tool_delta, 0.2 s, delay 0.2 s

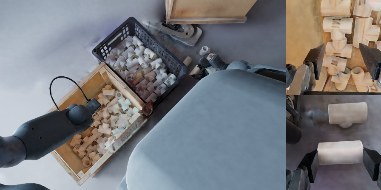R 276 1151 381, -38 87 31, 63 0 78, 60. L -269 1087 142, -14 97 17, 67 22 -71, 52. Camera 1188, 0 98 21, 100 0 0

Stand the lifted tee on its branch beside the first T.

R500498506501501500460 L493499503501497500501
